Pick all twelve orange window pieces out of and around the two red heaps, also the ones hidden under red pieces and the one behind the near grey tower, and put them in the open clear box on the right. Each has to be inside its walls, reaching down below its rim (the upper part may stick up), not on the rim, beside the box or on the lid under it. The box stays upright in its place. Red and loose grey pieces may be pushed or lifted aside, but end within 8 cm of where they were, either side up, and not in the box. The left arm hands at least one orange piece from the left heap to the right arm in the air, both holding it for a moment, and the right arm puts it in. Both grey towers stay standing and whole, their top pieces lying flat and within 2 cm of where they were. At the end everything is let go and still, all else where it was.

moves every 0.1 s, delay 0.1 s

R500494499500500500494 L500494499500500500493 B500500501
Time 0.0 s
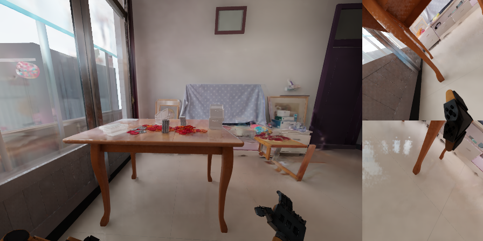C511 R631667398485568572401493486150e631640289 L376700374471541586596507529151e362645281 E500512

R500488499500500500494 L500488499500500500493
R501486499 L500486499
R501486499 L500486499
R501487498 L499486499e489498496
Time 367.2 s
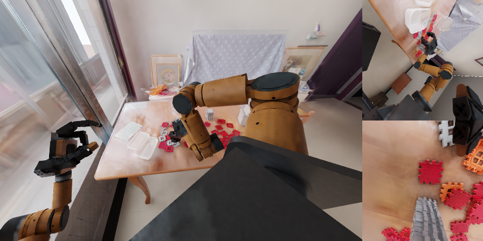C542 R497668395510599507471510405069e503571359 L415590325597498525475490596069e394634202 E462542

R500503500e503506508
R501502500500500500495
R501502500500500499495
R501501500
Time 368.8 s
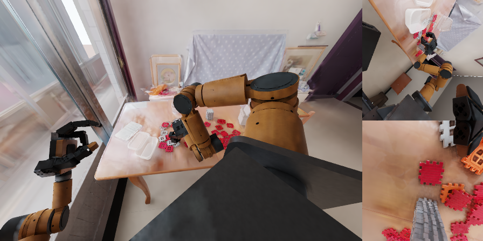C542 R497667395510599507471510405056e504571360 L415590325597498525475490596069e394634202 E462542

R500486501
R500492497
R500498493
R501501489
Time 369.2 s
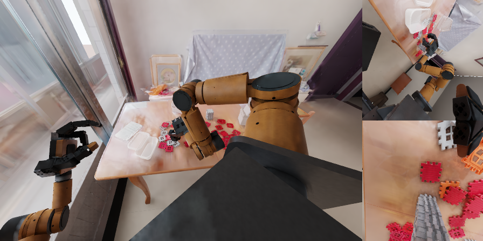C542 R497663393510599507471510405056e503568360 L415590325597498525475490596069e394634202 E462542

R501501486
R501501489
R501500489
R501500487
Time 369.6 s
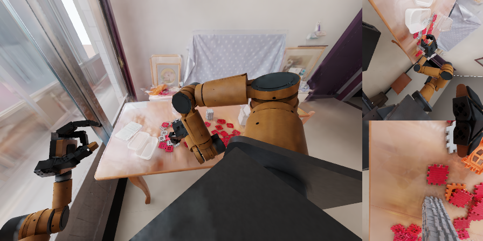C542 R497663388510599507471510405056e502570357 L415590325597498525475490596069e394634202 E462542

R501501486
R501501492
R500500493
R500500491
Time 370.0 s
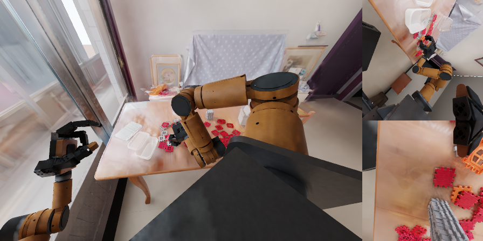C542 R498663384510599507471510405056e502571355 L415590325597498525475490596069e394634202 E462542

R501500490
R501500492
R500501493
R500501493
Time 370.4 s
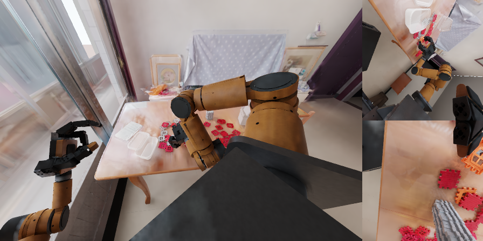C542 R498663381510599507471510405056e501572353 L415590325597498525475490596069e394634202 E462542

R501500494
R500502497
R500505500
R500505500
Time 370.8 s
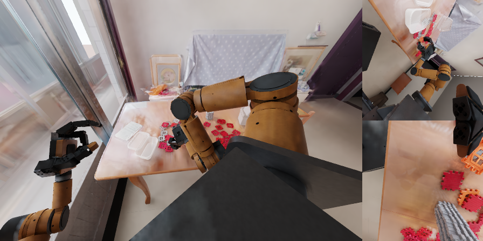C542 R498664379510599507471510405056e501573351 L415590325597498525475490596069e394634202 E462542

R500505500e500503495
R500504500
R500503500
R500503500
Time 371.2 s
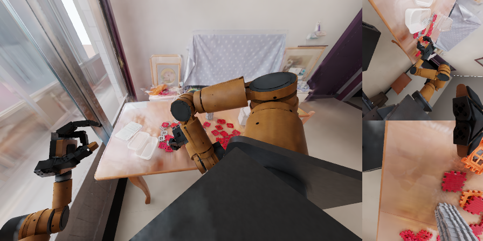C542 R498666379510599507471510405056e501574351 L415590325597498525475490596069e394634202 E462542

R500502500500500500514
R500501500500500500514
hold
hold
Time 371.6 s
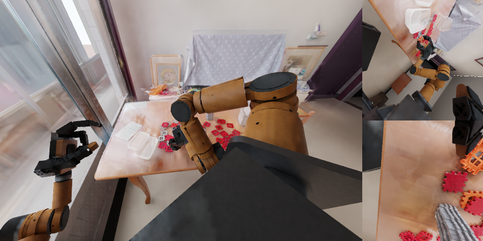C542 R498666379510599507471510405069e501574351 L415590325597498525475490596069e394634202 E462542

hold
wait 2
R501498499497500495500
R502497498493500491500
R500496499492500491500
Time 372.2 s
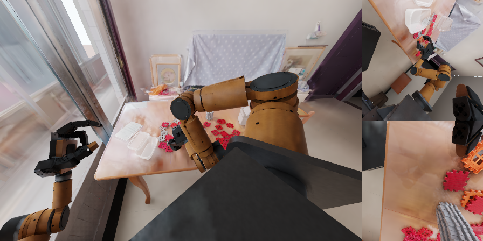C542 R499666379518598502472507404069e501570353 L415590325597498525475490596069e394634202 E462542

R500496500492500490500
R499494500495500495500e503485518
R499493501e503496513
R501497500
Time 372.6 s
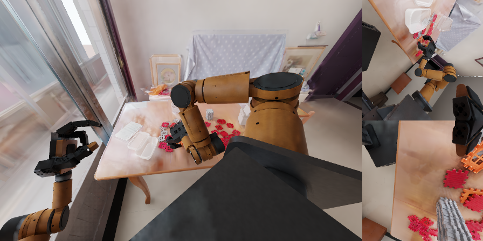C542 R499664378526596495473502404069e502562358 L415590325597498525475490596069e394634202 E462542

hold
hold
hold
R500502500501503503500
R500503499501507506500
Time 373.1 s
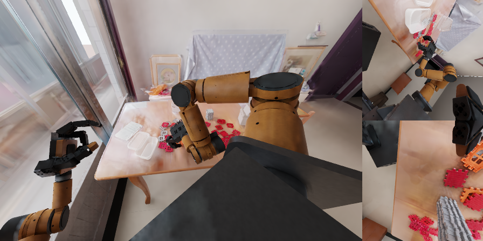C542 R499664379523597495471502404069e502563359 L415590325597498525475490596069e394634202 E462542

R500504497500508506500
R500504497500508507500
R500505498500504504500
R500506499
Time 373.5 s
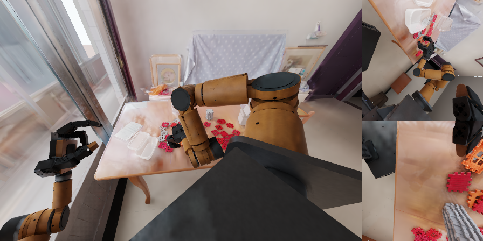C542 R498666378514599493461499408069e502567358 L415590325597498525475490596069e394634202 E462542

R499504500
R500503500
R500502500500500500495
R500501500500500500495
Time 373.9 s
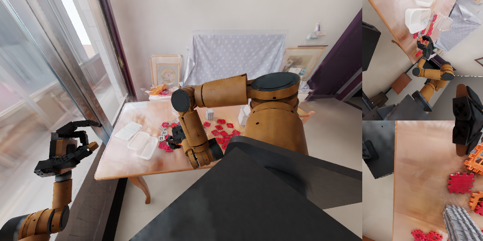C542 R498667378515599493461499408064e502568358 L415590325597498525475490596069e394634202 E462542

R500501499
hold
R500501500500500500487
R500501500500500500487
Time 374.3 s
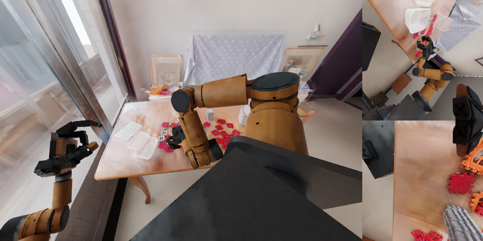C542 R498667377515599493461499408054e502568357 L415590325597498525475490596069e394634202 E462542

hold
hold
hold
hold
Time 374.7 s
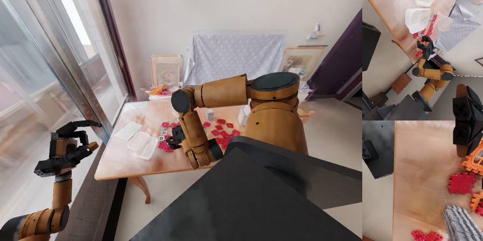C542 R498667377515599493461499408050e502568358 L415590325597498525475490596069e394634202 E462542

hold
R500499500
R500497500
R497493502
R495489505
R494488506
R494488505
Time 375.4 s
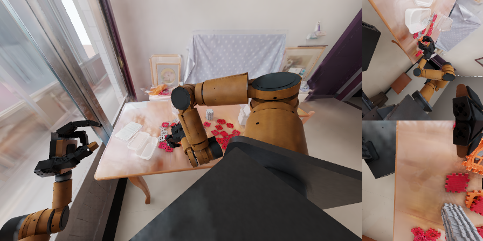C542 R497663379515599493461499408050e502564359 L415590325597498525475490596069e394634202 E462542

R494488505
R495491504
R495491504
R495489505
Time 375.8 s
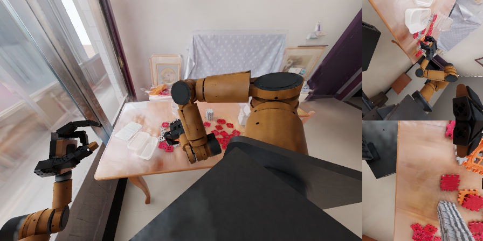C542 R495659381515599493461499408050e502559360 L415590325597498525475490596069e394634202 E462542

R494488506
R494488505
R494488505
R496492504
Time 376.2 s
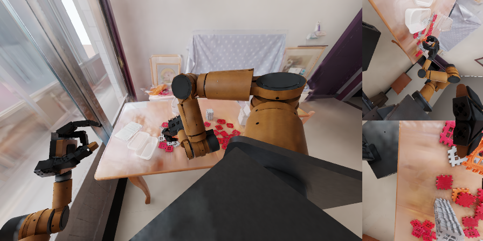C542 R492654383515599493461499408050e503554362 L415590325597498525475490596069e394634202 E462542

R496491504
R494489505
R494488506
R494488505
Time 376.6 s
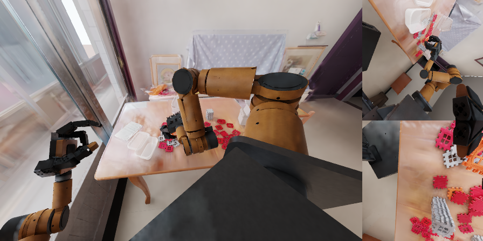C542 R490650385515599493461499408050e504549364 L415590325597498525475490596069e394634202 E462542

R494488505
R495491504
R498490502e501487495
R500487500e501484494
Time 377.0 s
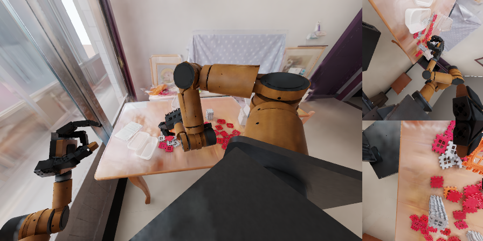C542 R489645387515599493461499408050e505544364 L415590325597498525475490596069e394634202 E462542

R499488500
R499494500
hold
hold
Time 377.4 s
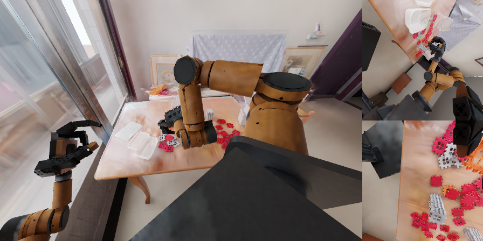C542 R488642387515599493461499408050e505541363 L415590325597498525475490596069e394634202 E462542

hold
R501506500
R501512500
R500512500
R503511498
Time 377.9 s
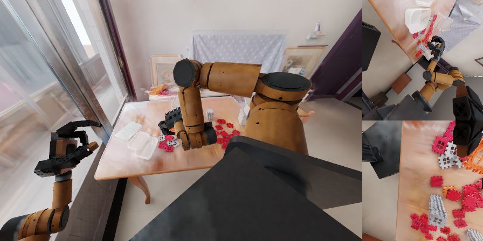C542 R488646387515599493461499408050e504544363 L415590325597498525475490596069e394634202 E462542

R506511495
R506512494
R506512494e496510491
R507511494e496510492
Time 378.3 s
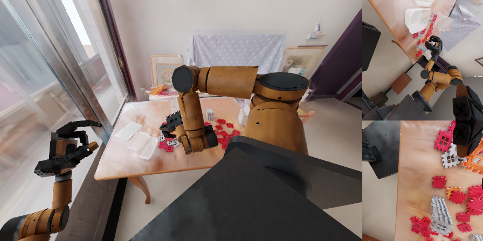C542 R491651384514599493461499408050e503549361 L415590325597498525475490596069e394634202 E462542

R506511494
R506512494
R505509495
R505508496
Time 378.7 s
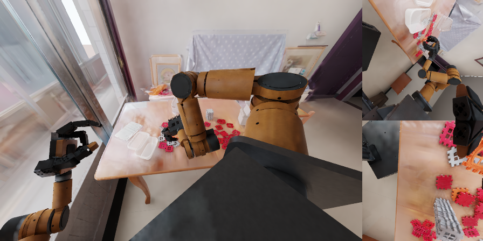C542 R493655382515599493461499408050e502554359 L415590325597498525475490596069e394634202 E462542

R506510495
R507511494
R507512494
R506512494e500518502
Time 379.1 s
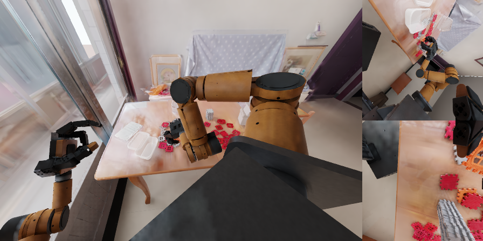C542 R496660380514599493461499408050e501559358 L415590325597498525475490596069e394634202 E462542

R506511494e501518502
R507512494
R505509495
R503508498
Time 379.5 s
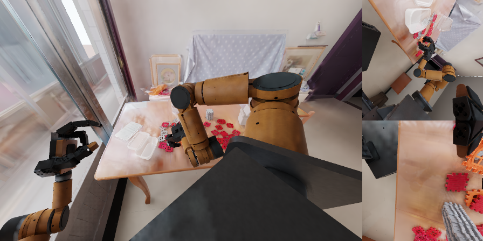C542 R498664378515599493461499408050e501565357 L415590325597498525475490596069e394634202 E462542

R501509500
R500505500500500500520
R500501500500500500520
R500500500500500500506
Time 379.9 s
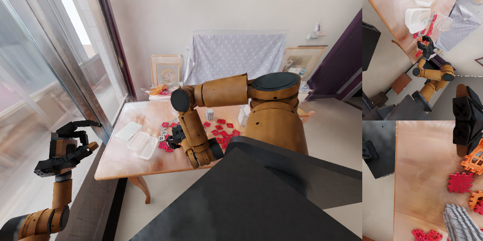C542 R498666378515599493461499408070e501567357 L415590325597498525475490596069e394634202 E462542

hold
hold
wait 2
R500497500
R500493500
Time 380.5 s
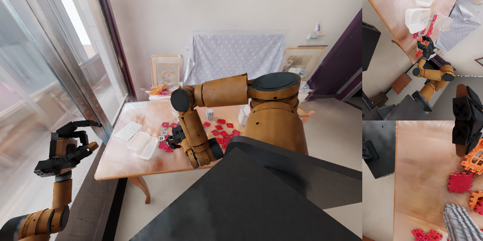C542 R498666377515599493461499408069e501566357 L415590325597498525475490596069e394634202 E462542

R495491499
R491491498
R490491497
R490491497
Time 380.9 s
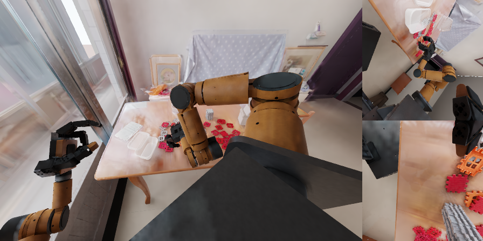C542 R496662377515599493461499408069e501562357 L415590325597498525475490596069e394634202 E462542

R489491497
R489490498
R491491498e500495503
R495490499e501494504
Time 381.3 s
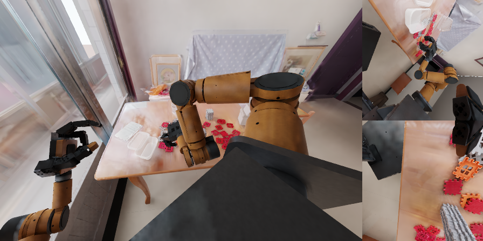C542 R491657376515599493462500408069e501558356 L415590325597498525475490596069e394634202 E462542

R499488500
R500488500
R500494500
hold
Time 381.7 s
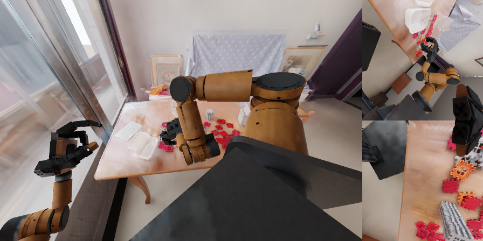C542 R491653376515599493461499408069e501556357 L415590325597498525475490596069e394634202 E462542

hold
hold
R506512501502500501500e498513493
R515533503504500504500e496535480
R516535502504498505500e498538477
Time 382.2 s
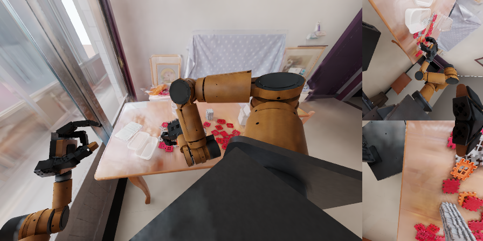C542 R494660377511599496461500408069e500560355 L415590325597498525475490596069e394634202 E462542

R509517500502498502500e499520488
R503504499
hold
hold
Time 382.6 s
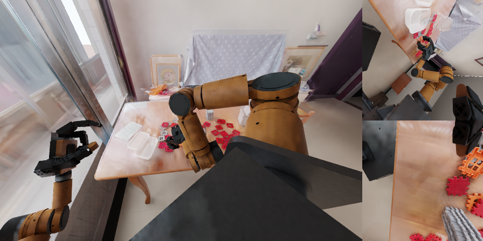C542 R496664376509600498462502407069e500567351 L415590325597498525475490596069e394634202 E462542

hold
R499503501
R498507502500500498500
R498507501
R499505500e503509510
R500504500e503510511
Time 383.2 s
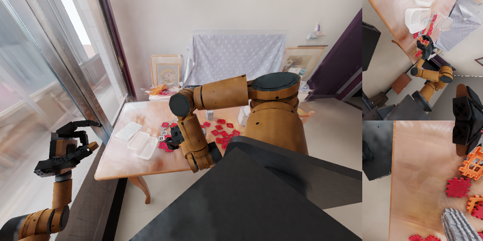C542 R495666377511599498463502407069e500569351 L415590325597498525475490596069e394634202 E462542

R501504500
R500502500500500500495
R500501500500500500495
R500501500
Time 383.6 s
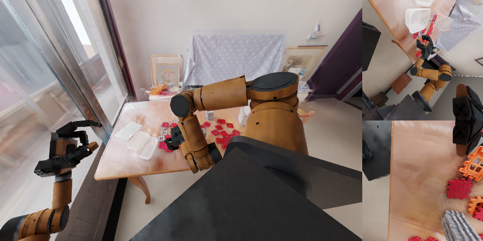C542 R495667377511599498462502407062e501571353 L415590325597498525475490596069e394634202 E462542

R500501499
R500501499499500500488e502503505
R500501500499500500488e502503505
hold
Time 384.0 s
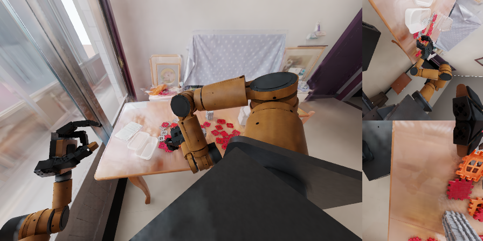C542 R495668377511599497462502407050e501572354 L415590325597498525475490596069e394634202 E462542

hold
hold
hold
hold
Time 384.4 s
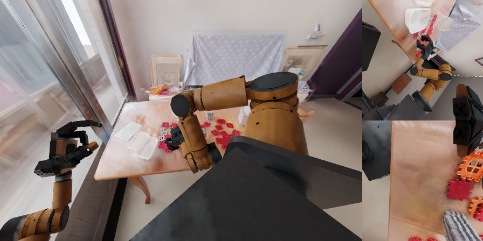C542 R495668377511599497462502407051e501571354 L415590325597498525475490596069e394634202 E462542

R500498500
R500497500
R498493502
R497489504
